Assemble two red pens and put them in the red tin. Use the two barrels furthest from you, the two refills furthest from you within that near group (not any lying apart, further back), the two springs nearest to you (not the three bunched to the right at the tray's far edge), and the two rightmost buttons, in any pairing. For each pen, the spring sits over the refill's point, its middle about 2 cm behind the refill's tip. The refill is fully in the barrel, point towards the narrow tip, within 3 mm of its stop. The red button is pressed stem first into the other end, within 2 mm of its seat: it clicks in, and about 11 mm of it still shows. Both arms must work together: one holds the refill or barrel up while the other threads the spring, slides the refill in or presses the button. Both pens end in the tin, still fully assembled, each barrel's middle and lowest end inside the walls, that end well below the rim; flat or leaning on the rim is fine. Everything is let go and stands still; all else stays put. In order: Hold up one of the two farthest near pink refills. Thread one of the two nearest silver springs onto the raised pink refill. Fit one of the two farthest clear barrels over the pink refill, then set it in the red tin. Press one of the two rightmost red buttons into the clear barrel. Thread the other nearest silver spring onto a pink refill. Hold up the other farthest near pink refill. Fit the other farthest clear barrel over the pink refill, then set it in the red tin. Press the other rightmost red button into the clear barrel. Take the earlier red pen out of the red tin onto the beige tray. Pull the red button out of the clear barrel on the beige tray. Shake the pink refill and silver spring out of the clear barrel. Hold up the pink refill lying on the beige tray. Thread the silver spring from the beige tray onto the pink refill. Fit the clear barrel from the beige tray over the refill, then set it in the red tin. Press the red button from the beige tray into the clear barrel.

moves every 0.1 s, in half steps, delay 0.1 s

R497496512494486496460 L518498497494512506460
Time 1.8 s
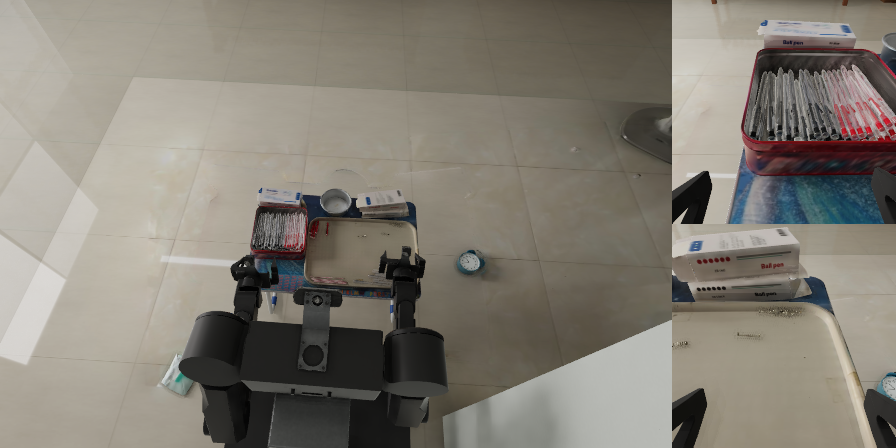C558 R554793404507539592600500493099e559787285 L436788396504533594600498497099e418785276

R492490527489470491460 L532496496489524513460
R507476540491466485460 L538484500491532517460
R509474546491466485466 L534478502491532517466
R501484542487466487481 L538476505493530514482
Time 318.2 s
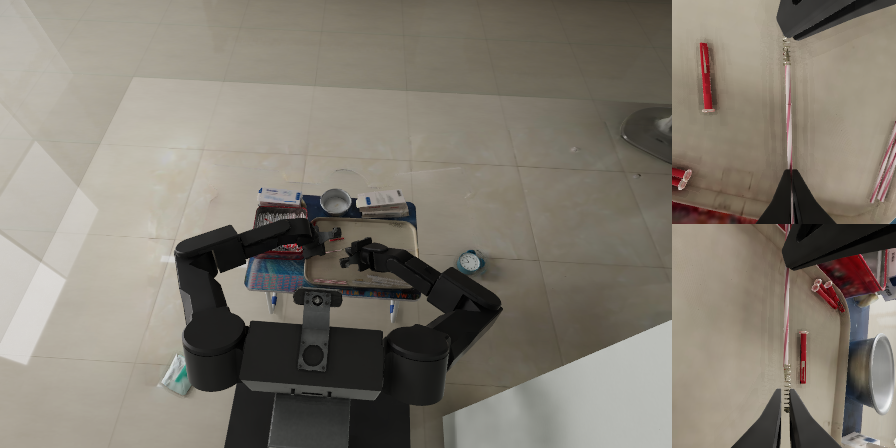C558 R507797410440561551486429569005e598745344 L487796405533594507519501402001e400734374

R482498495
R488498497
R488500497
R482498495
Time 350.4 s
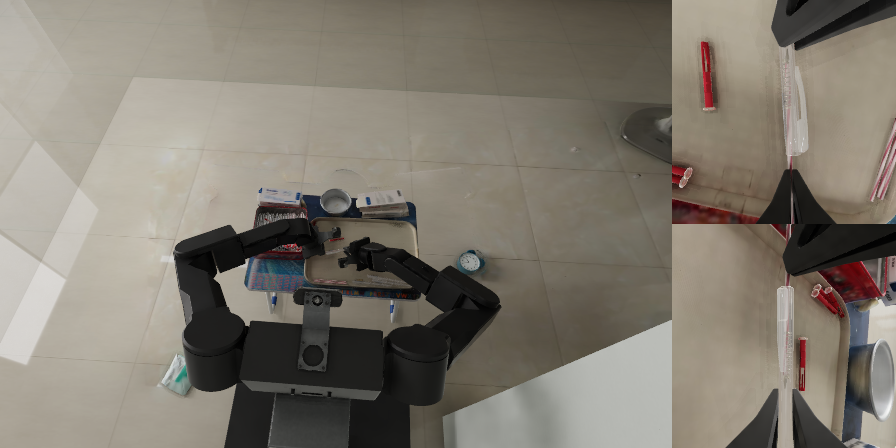C558 R507797410439561550486429569008e597744344 L487796405533594507519501402006e400734374

L500500502500500500510
R502500504
R502498504
R502498504
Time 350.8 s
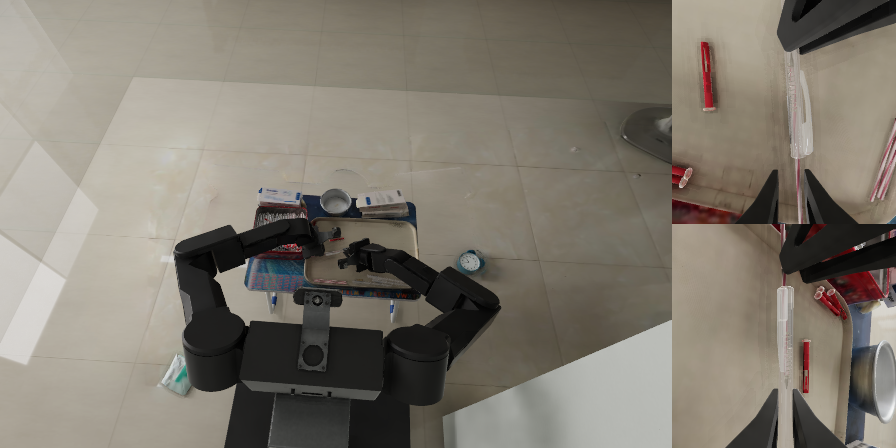C558 R507798409439561550486429569008e598744344 L487796405533594507519501402015e400733374

R527496508 L492476505
R549496511 L487450509
R573486513497502514500 L494452524
R589478512496506526500 L500466534
R595480514494510526500 L502492530
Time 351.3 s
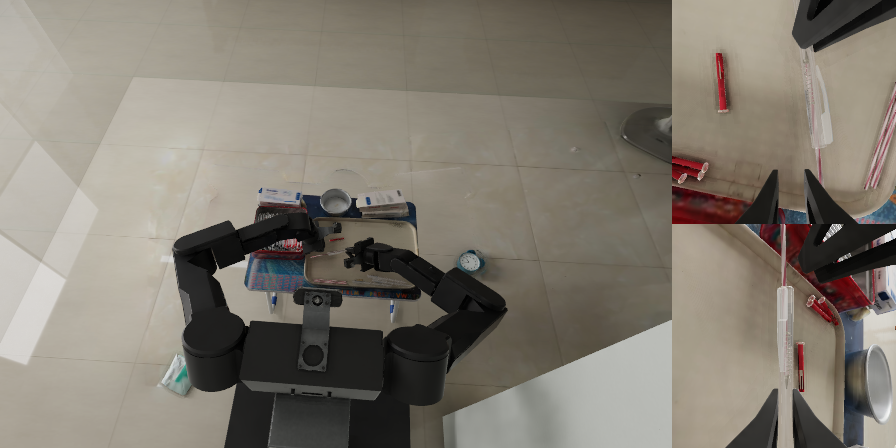C558 R512792409429552547494428569008e602742340 L487790408533594507518501402015e400731375

R586492500490508529500 L506502532
R582490499490506529500 L514498531500496500500
R584488502490506529500 L514498531
R587486506492508529500 L510500531
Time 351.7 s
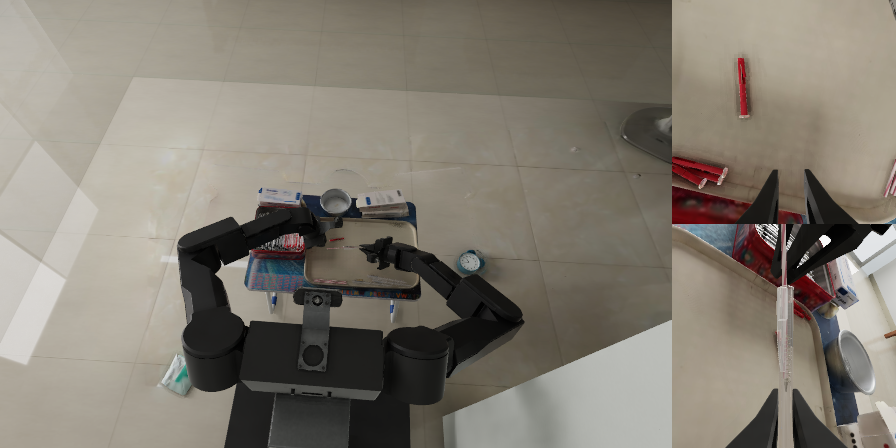C558 R522786407416534543512435575008e609739333 L489791413533594507519501402015e404730377

R584488504492508529500 L510500531
R582490501490508529500 L510500531
R584488502490508529500 L512502531
R584486502492506527500 L510508529500496500500
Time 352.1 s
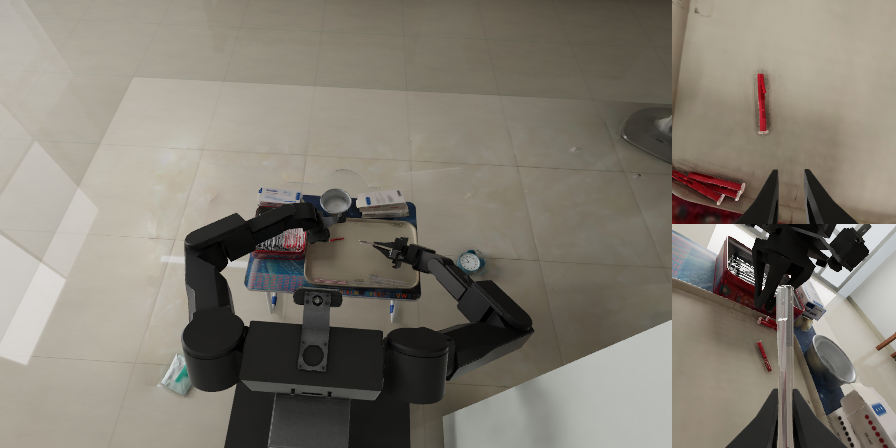C558 R533780406410513542529445578008e612738328 L491792418533594507520500402015e408730379

R582488503490508525500 L508510528e520506505
R562500504493508512500 L501508518
R540512503496506500500e505502486 L503516518502496500511
R522510503 L501528514500498500511
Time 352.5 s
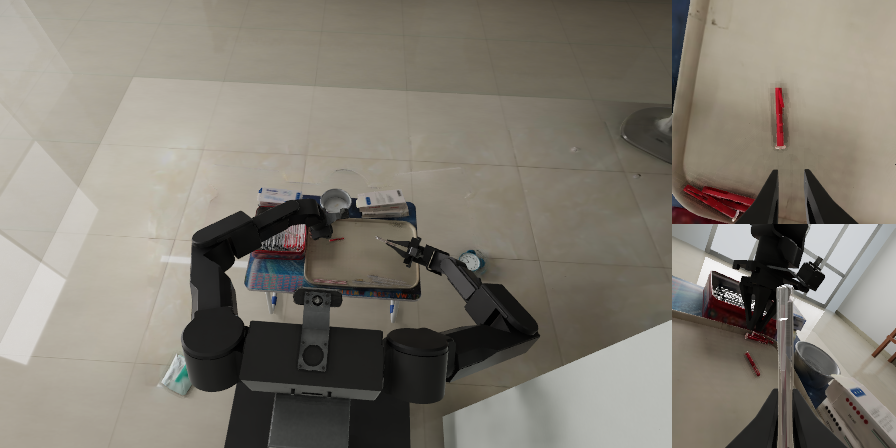C558 R541777406410502543537453580008e614737325 L493793422533594508521501402020e412730380

R518508503 L503532508498498502506
R516508503 L498532502
R514508503 L496530498
R510508501 L494530496
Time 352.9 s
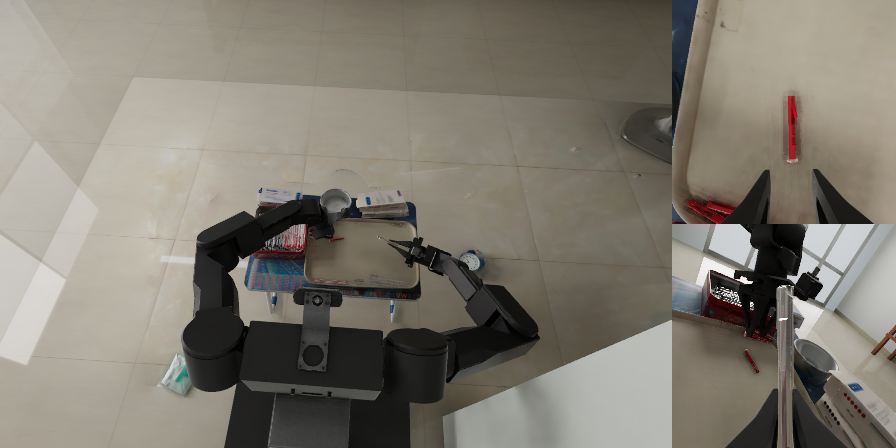C558 R542778407410503544538453580008e614737325 L494797424534594509522501402025e414731380

R508504499 L496528494
R506502500 L498526494
R506502500 L498524494
R506500500 L496524494
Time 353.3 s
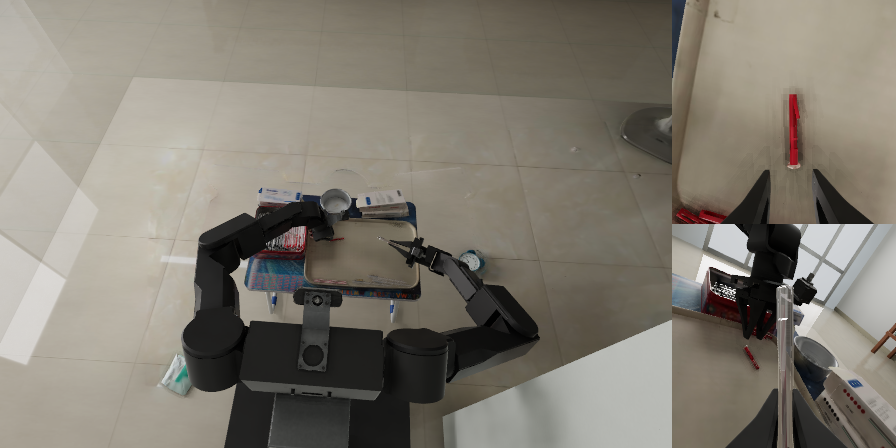C558 R543778407410503544538453580008e614737325 L494800424533594509522501403025e415733380

R504502500 L496520494
L496514494
L498510494
L498508494
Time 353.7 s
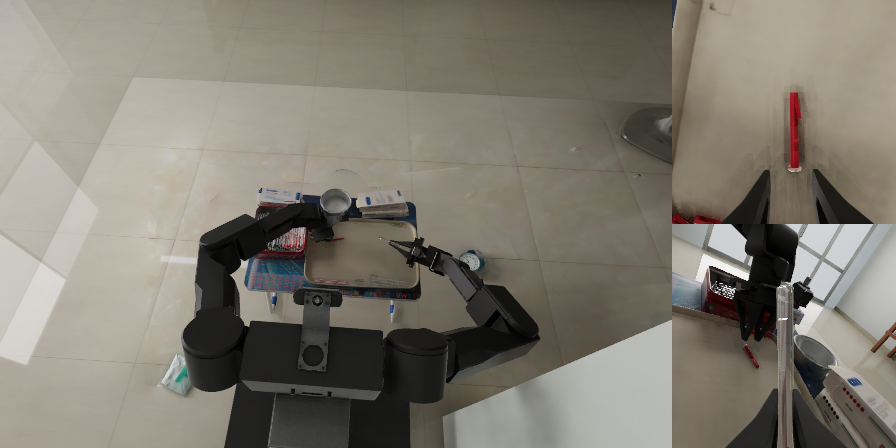C558 R543778407410503544538453580008e614737324 L493802424533594508522501403025e415733380

L498508494
L500506496
L500504496
hold
hold
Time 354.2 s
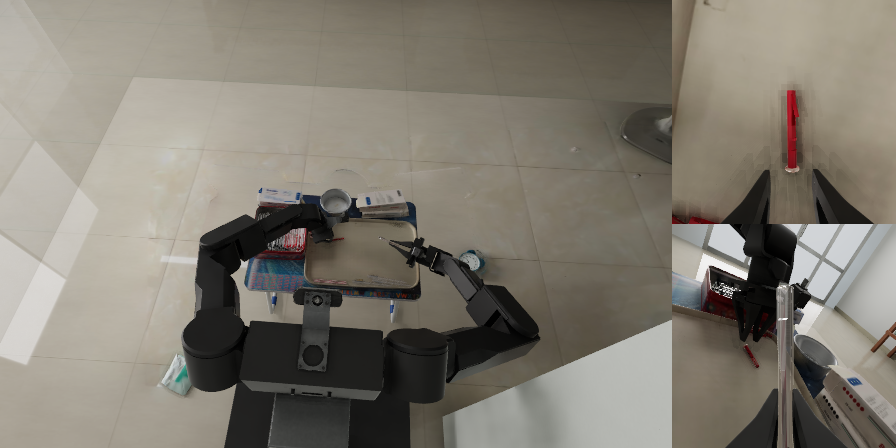C558 R543778407410503544538453580008e614737324 L493803423533594508522501402025e416734380

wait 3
L500508498
L500514498
L502516494
L500516496
L500510500
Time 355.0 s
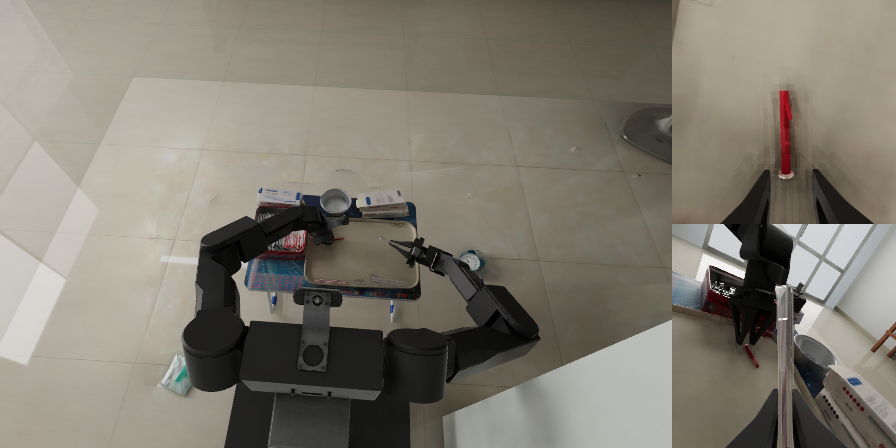C558 R543778407410503544538453580008e614737324 L494805422533594508521501402025e416735380

L498508502
L498508504
L498510502
L496510502
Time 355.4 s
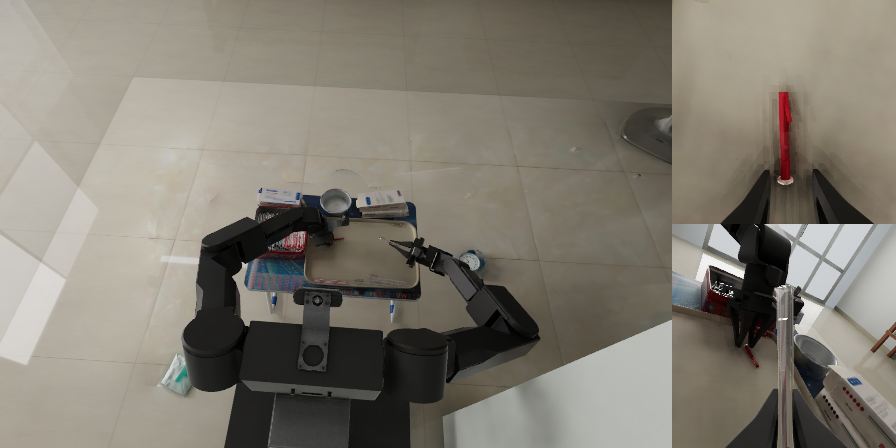C558 R543778407410503544538453580008e614737324 L494806423533594508522501402025e416735379

L498508500
L498508500
L498508500
L498508500
L498508500
L498508500
L498508500
L498508500
L498508500
L498508500
L498508500
L498508500
L498508500
L496506502
L496506504
L496506504500500500495
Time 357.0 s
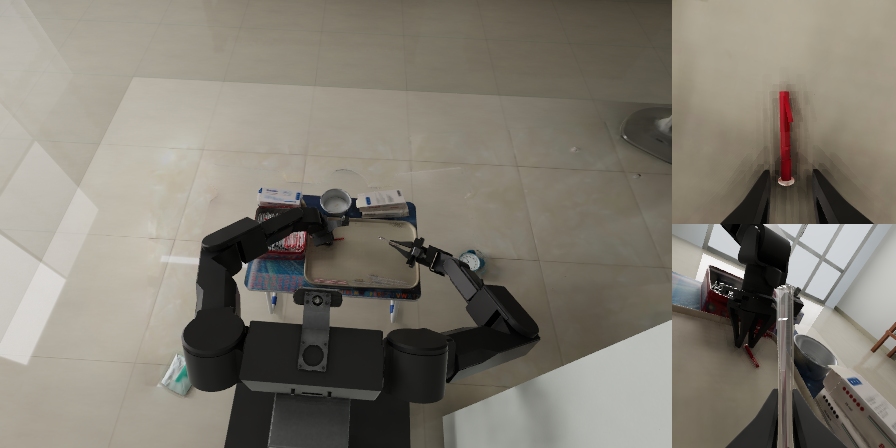C558 R543778407410503544538453580008e614737324 L494806423533594508521501402025e416735379

L496506504500498500495
L496506504498498502490
L496506504498498502490
L496506504500498500491
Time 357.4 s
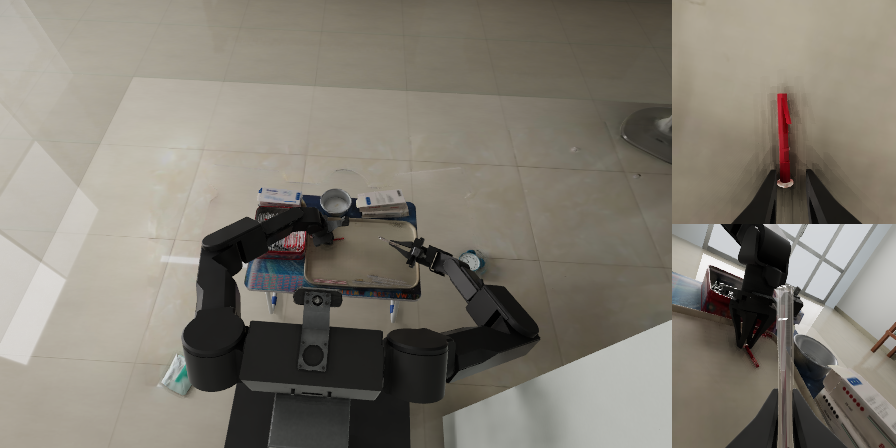C558 R543778407410503544538453580008e614737324 L494806423533594508521501402012e417735380

L498506498498498500494
L496506496498500502495
L498506496498500500495
L498506498498500500495
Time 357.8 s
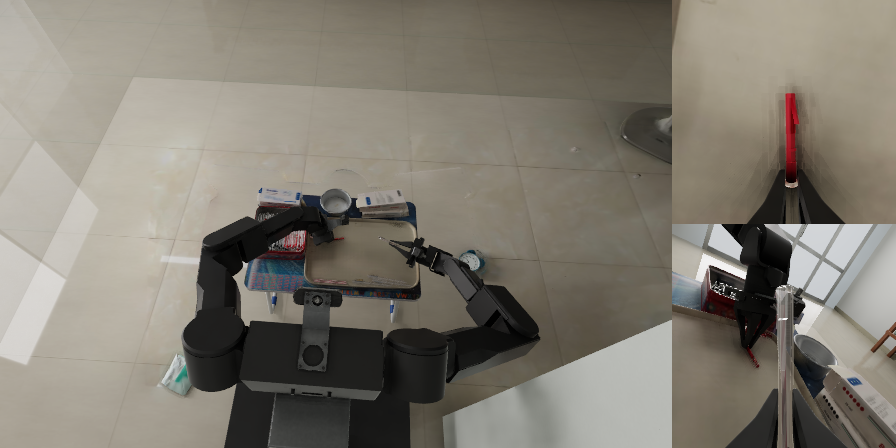C558 R543778407410503544538453580008e614737324 L494806424533594509521501402007e417735380

L498506498498500500495
L498506498500500500505
L498506498
L498506496
L496506496
L498506496
L498506496
L498506496
L496506496
L498506496
L498506496
L498506496
L498506496
L498506496
R490510507505500484500 L498488494
R481520513508500467500 L498470494
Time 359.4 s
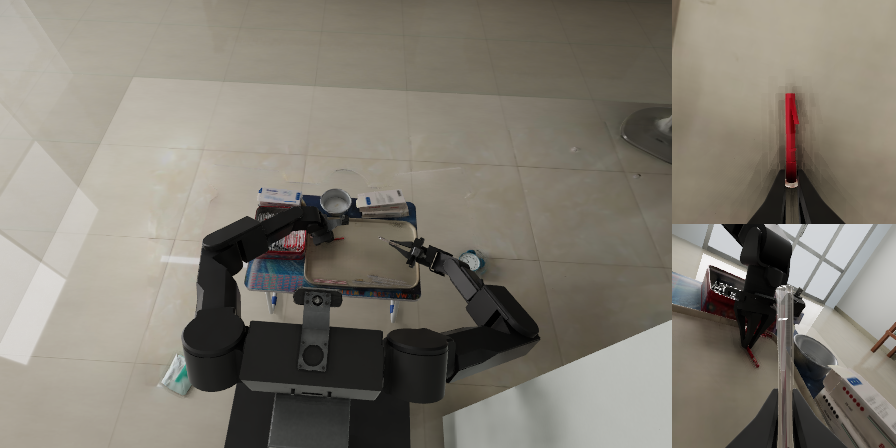C558 R544781407411509545535450579008e614737325 L494806424533594508521501402007e416735380

R473506516508498469500 L499446480
R463492514510494475500 L500426472502504494500
R463484516511494481500 L496422472503506492500
R463490514509494479500 L498450462505504492500
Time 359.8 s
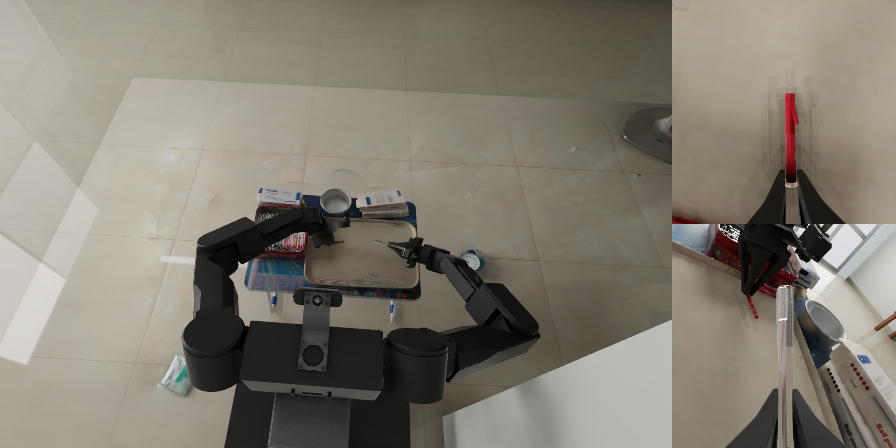C558 R543786410416527548525441577008e614736326 L493799416532595505519499402007e412735378

R457496513509494477500 L502474446505504492500
R453490513509494481500 L502494434502506494500
R447492516511492477500 L497498456e477524479
R447498518512492469500 L495488490e485510489
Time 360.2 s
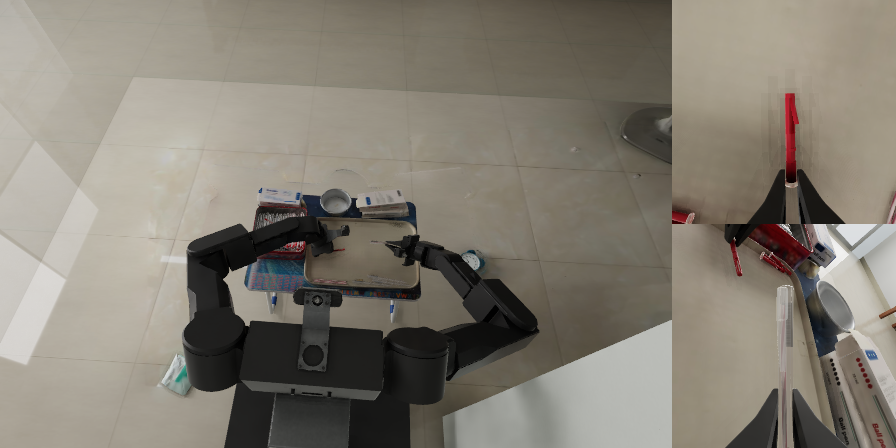C558 R541790412424543549511434575008e613735329 L494799405534594505517499401007e407737375

R441496520512492469500 L497478512504498496500
R439496518510490469500 L495480512
R439496514510490473500 L495480512
R443492512509492479500 L495480512
